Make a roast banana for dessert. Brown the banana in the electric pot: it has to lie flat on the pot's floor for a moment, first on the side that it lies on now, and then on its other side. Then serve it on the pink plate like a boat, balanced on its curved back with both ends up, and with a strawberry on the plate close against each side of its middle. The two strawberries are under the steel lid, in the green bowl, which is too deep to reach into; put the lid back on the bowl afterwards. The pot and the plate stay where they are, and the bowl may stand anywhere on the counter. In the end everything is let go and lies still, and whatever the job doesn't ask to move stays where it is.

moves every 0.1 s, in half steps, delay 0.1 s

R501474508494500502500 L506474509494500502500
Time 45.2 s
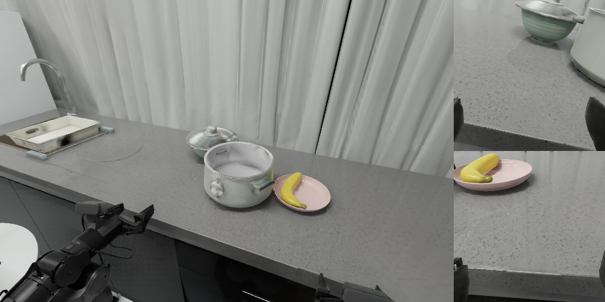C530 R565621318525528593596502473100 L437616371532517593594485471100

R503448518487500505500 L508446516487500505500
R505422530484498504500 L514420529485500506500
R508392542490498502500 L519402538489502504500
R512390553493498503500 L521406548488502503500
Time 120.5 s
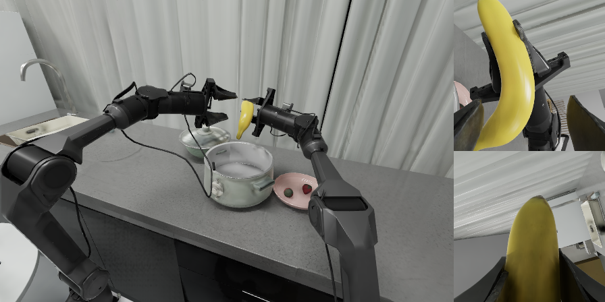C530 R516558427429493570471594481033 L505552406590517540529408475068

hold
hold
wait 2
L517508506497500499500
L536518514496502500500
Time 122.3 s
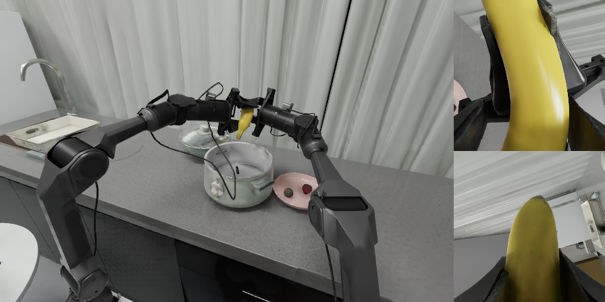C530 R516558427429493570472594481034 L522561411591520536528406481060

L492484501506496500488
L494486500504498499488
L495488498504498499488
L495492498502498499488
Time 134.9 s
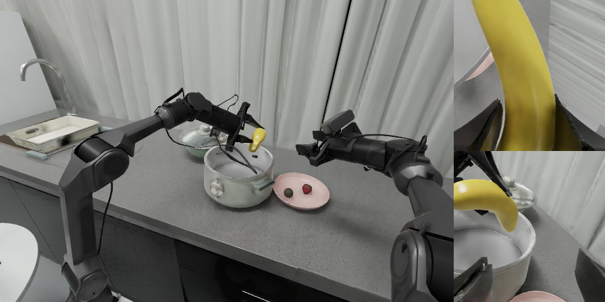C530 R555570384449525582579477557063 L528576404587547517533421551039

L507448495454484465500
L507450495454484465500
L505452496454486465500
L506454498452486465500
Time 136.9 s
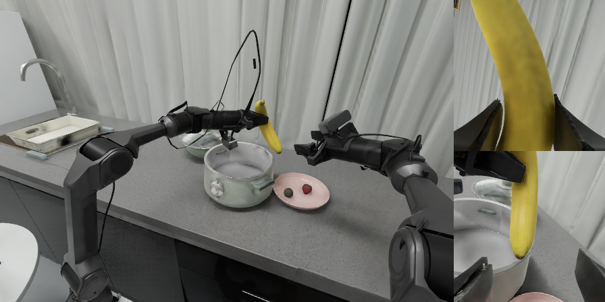C530 R554572387450526582580477556063 L533567416595511528471519594039

R477504522 L509476484475504480500
R478498520 L510476481477506481500
R478496520503500503500 L510476481477506481500
R479496517 L511476478477508481500
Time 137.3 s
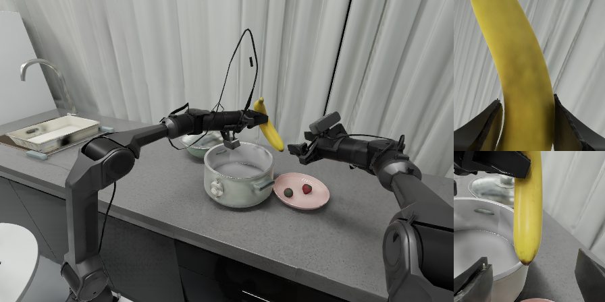C530 R551574391450526582580478556063 L533567418595509531468529590039

R480496514 L511476478477508481500
R481494512 L510476477480508482500
R480494510 L510476477480508482500
R480492510 L510476477481508484500
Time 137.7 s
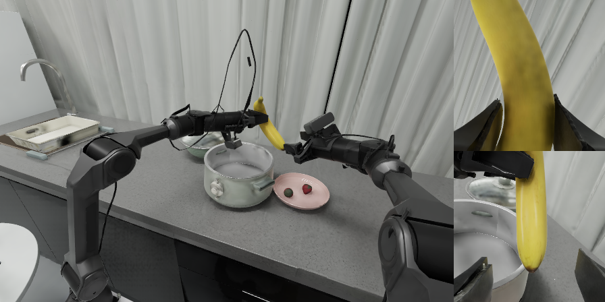C530 R550575394450526583580478555063 L533567419594508532467535588039

R484492504 L509474475485510484500
R487490499 L509474473488510485500
R488488496 L508472471490512487500
R488488496 L508472471490512487500
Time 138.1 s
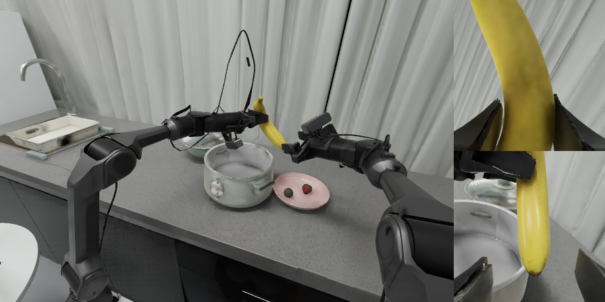C530 R549576396450526583581478555063 L533568419594508533467539586039

R488488496 L508472471490512487500
R490490496 L506474472493512488500
R494490496 L506478476497510493500
R497492497 L502484484499506496500
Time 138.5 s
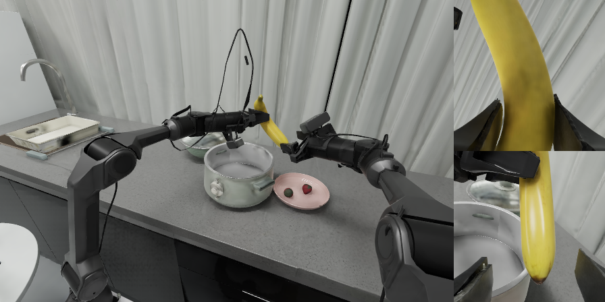C530 R548576396450525583580478556063 L534566418595505530471544585039

R499492496 L501488491
R499494496 L498488494
R499494496 L499492498
R499496498 L499494498
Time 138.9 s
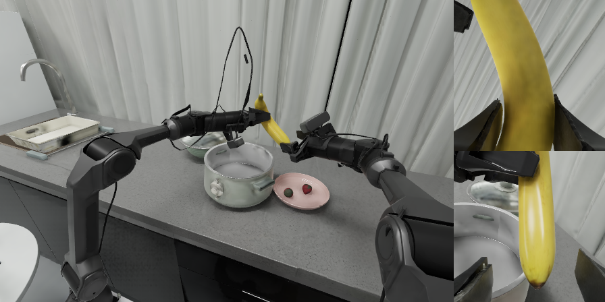C530 R548575395450525583580478556063 L534565416596504528473545585039

hold
hold
hold
hold
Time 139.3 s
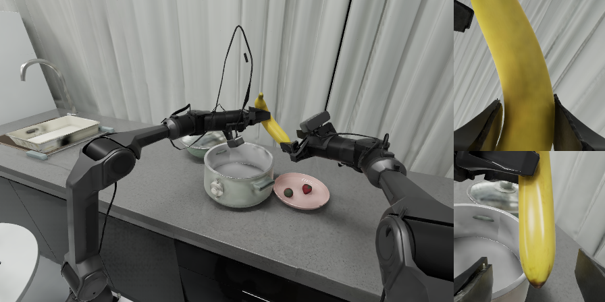C530 R548575395450525583580478556063 L534564416596504528473545585039

R486500525501506497500
R474498549502508493500
R471504563502510493500
R476518565498510494500
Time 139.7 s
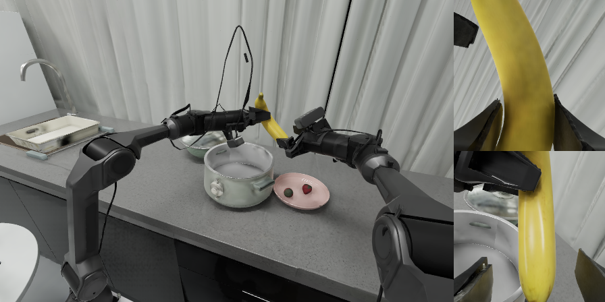C530 R544572399451523584580474554063 L534564416596504528473544585039

R483526560497508497500
R485526555497506497500
R493520537
R501512519
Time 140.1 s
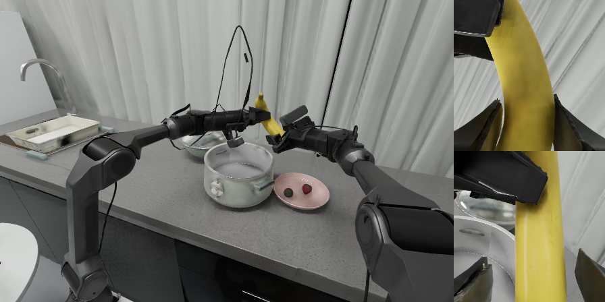C530 R539575408452524584581473553063 L534564416596504528473544585039

R507508508499504498494
R509504505499504498494
R508504503499504498488
R508504503499504498488
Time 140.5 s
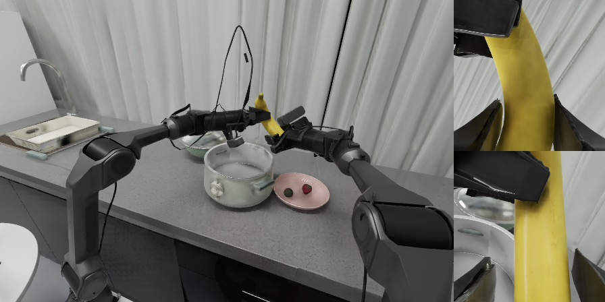C530 R539576409453525585581474553056 L534564416596504528473544585039

R506504504499504498488
R505504502499502498488
R503504501499500498488
R500502500498500501488
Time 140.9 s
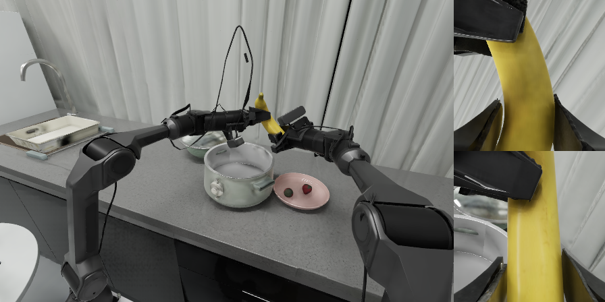C530 R540576410455525586582473551038 L534564416596504528473544586039

R500502500498500501488
R500502500500500500488
R500502500500500500488
R500502500500500500494
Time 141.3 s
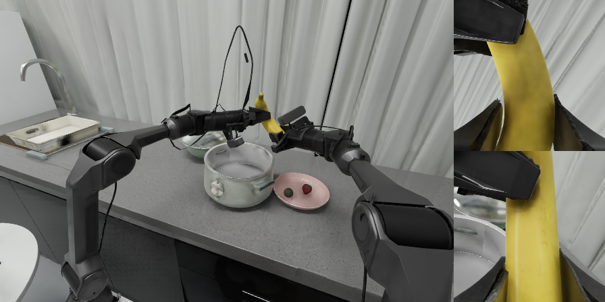C530 R540576410455525586582473551034 L535564416596504528473545585039

R500502500500500500494
R500502500500500500494 L499500503502500499526
R500502500500500500504 L498500501502500499526
L499502503500500500516
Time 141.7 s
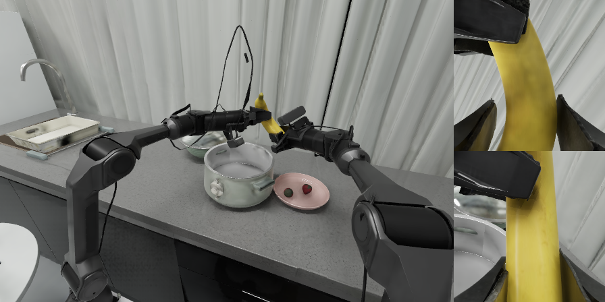C530 R540576410455525586582473551034 L535564416596504528473544586055

hold
R499496498 L472504494
R499496498 L445504487
R520516492487502501500 L435508478509500507500
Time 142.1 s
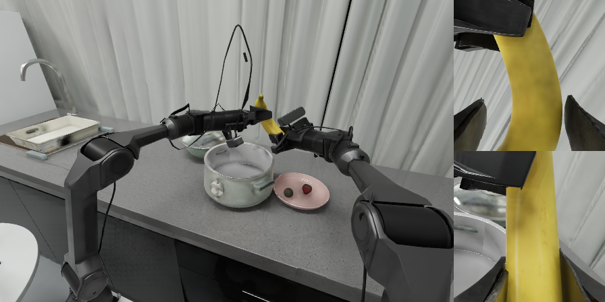C530 R540577410455526585582474551034 L533564415596504528473544586063

R542534486473506502500 L438512473518502512500
R558550479463512504500 L458520471528504521500
R566554476460514503500 L476528473534506525500
R565552474460516503500 L486536475538506530500
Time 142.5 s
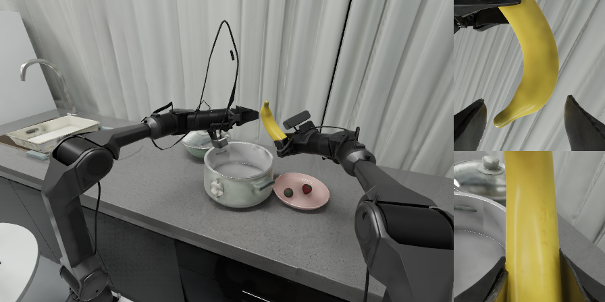C530 R546583408457537582584482552034 L523562411596505529471532590063

R564552472458518502500 L487540479538506530500
R564552472460520501500 L486542480539506532500
R564554472459522499500 L484542483539506532500
R562562473459524499500 L483542485539506532500
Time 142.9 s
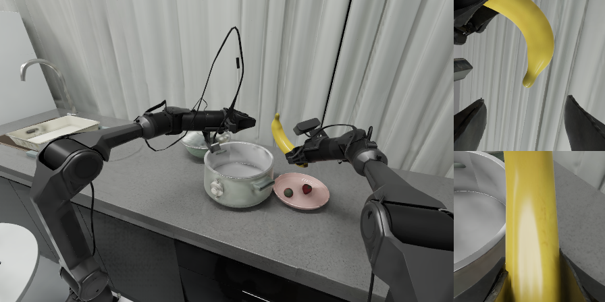C530 R554593402463556574587495548034 L520564406595513528472506596063

R561566474457526500500 L484542487539506532500
R556564478461526498500 L484544491533506530500
R550558480466524496500 L485542495530504527500
R543548485473520496500 L487542501524502523500
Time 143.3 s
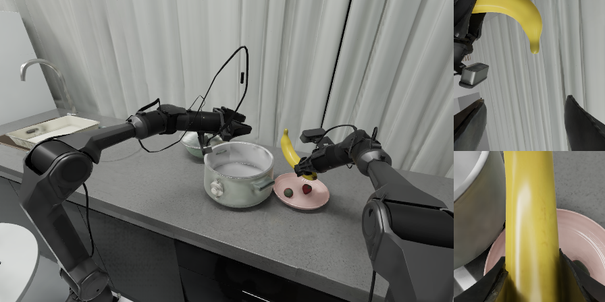C530 R561603396470573561592506538034 L517566402594520527477481595063

R534528493483514496500 L491538506516500517500
R528522495487512494500 L493536509510500515500
R526520496489512494500 L494536511510500515500
R526522496489512494500 L494536511510498515500
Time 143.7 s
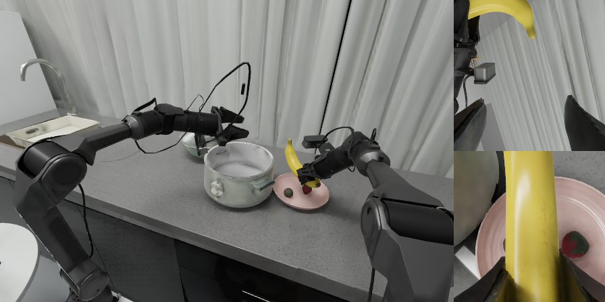C530 R564608393474580554594510531034 L515567400594523527481469593063

R525522499491510495500 L494536511508498514500
R522520500491508495500 L496536510507498512500
R522518500493508494500 L497536514507498512500
R523518497493508492500 L497536514507498512500
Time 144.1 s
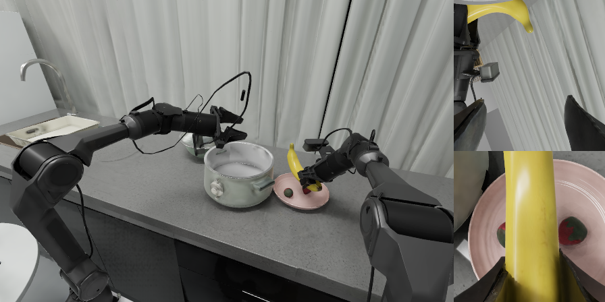C530 R566611392476583550596512527034 L514567399593525527484463591063

R521516498493508492500 L495536515505498513500
R518512502495506493500 L498534516502496510500
R516508502498504494500 L498532516501496508500
R513504506500502494500 L500532517498496507500
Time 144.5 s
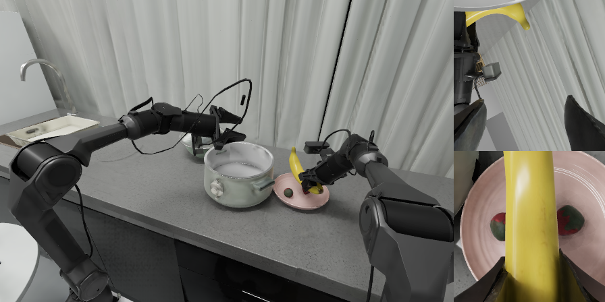C530 R567613391478586546596512524034 L514568398593527527486459590063

R513502506502502493500 L501532519498496507500
R514502507502502493500 L501532519498496505500
R513502506502502495500 L501532519498496505500
R511502506 L500530517498496505500
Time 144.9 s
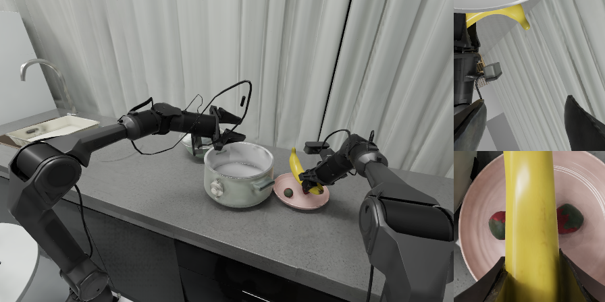C530 R567614390478586546596512524034 L514568398592527527486458590063

R509500505 L500522517497496503500
R507500506 L501514513
R506500504 L499506509
R503500503 L500502504
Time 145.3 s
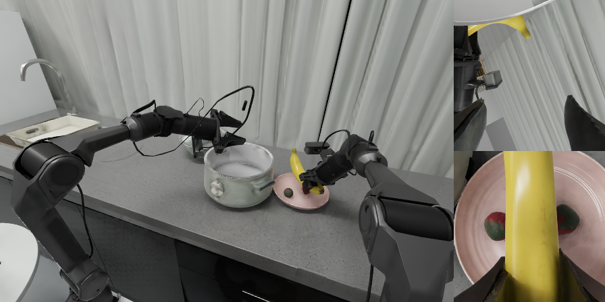C530 R568614391480586547597510524034 L514572400592529527486459590063

hold
hold
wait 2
R492520497
R481544495
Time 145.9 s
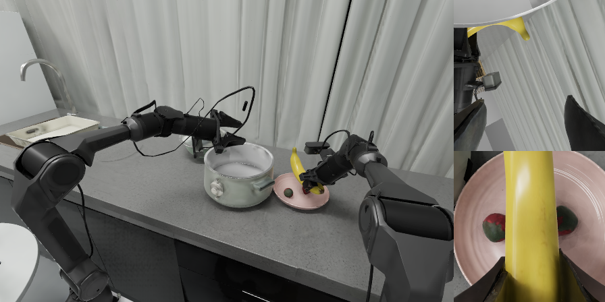C530 R568614391480586547597510523034 L514572400591529528486459590063

R481550495
R481540497502498499500
R487526499
R488526498
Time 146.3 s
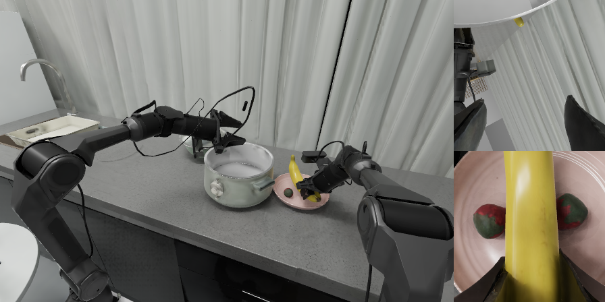C530 R567622391481586547597509522034 L514572400591529528486459590063

R490526497
R488528498
R488520498
R488514498
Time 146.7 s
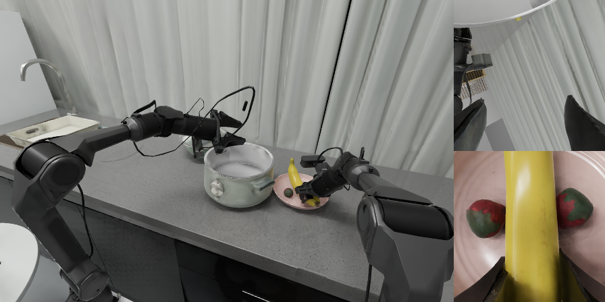C530 R567625391482586548597509522034 L514572400591529528486459590063

R488510498
R488508496
R490506497498498501518
R494504496498498501518
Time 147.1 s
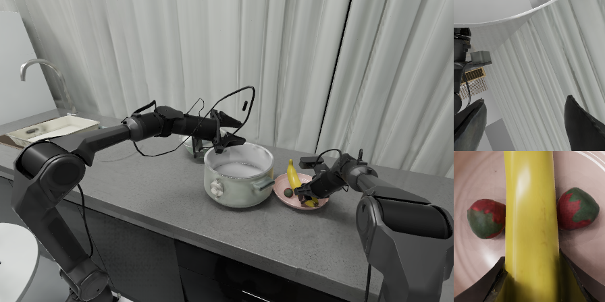C530 R566626391481585548597509523038 L514572400591529528486459590063

R499502496498500501510
hold
hold
hold
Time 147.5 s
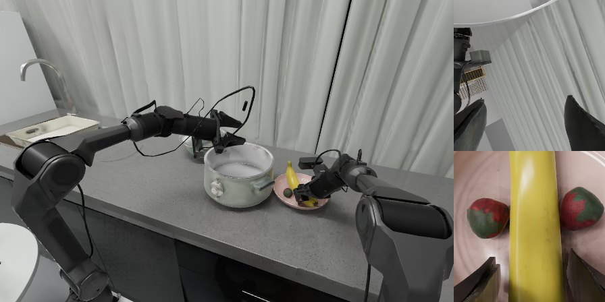C530 R566627391481586548597509523051 L514572400591529528486459590063

R503484490
R506466483
R508452477
R514440475
R518430476
R518428476504502500500
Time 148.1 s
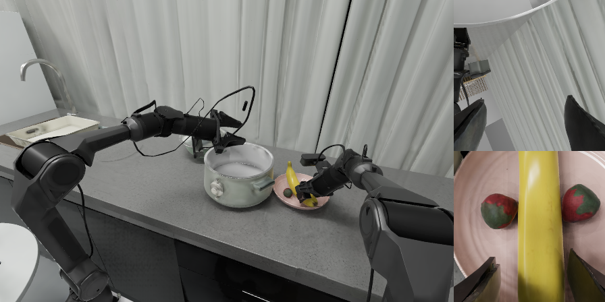C530 R566621388480586547597510524051 L514572400591529528486459590063

R516422476509502501500
R515418477512500504500
R513414480517500506500
R510410481520500507500
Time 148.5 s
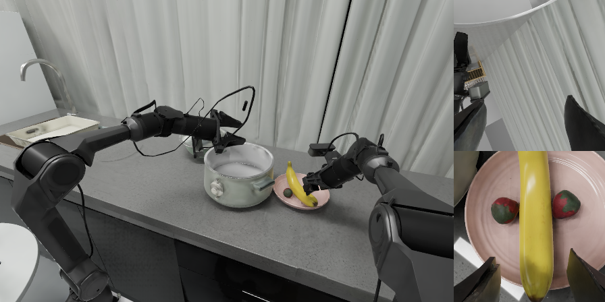C530 R568609384479584551597510523051 L514572400591529528486459590063

R506436489515500505500
R505462496508500503500
R503484501
R504490500
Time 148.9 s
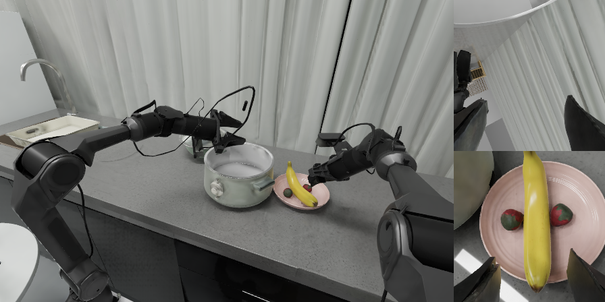C530 R569601382477580556597511524051 L514572400591529528486459590063

R505492502
R505492502
R503492503
hold
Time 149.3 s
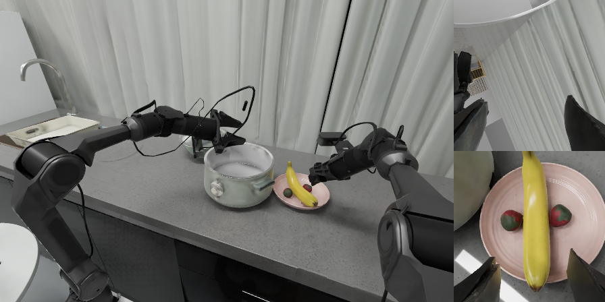C530 R569600382477579557597511524051 L514572400591529528486459590063

hold
hold
hold
hold
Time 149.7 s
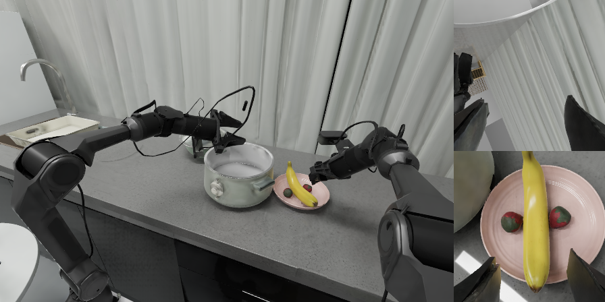C530 R569599382477579557596511524051 L514572400591529528486459590064

hold
hold
hold
hold
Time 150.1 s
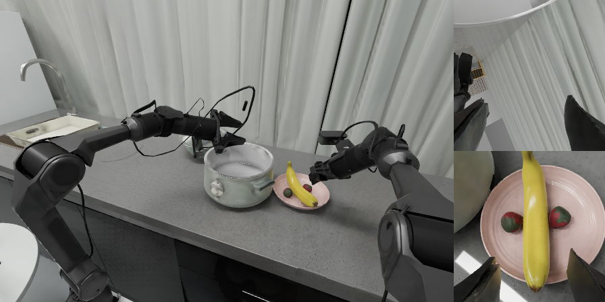C530 R569599382477579557596511524051 L514572400591529528486459590064

hold
hold
hold
hold
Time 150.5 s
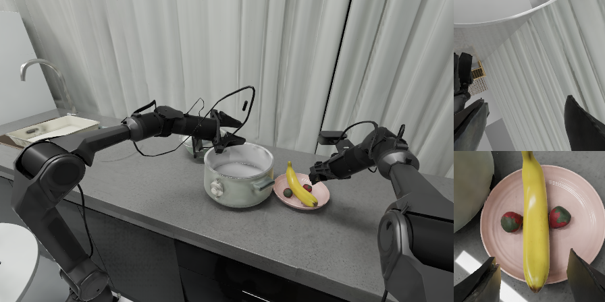C530 R569599383477579557596511524051 L514572400591529528486459590064

hold
hold
hold
hold
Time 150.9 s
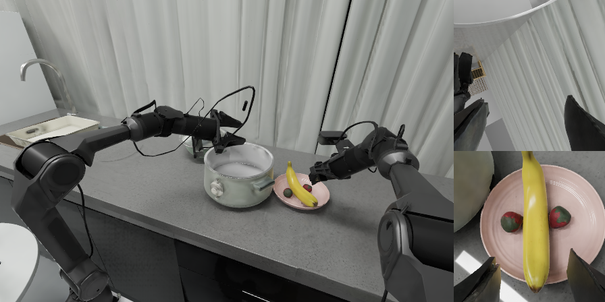C530 R569599383477579557596511524051 L514572400591529528486459590064

done
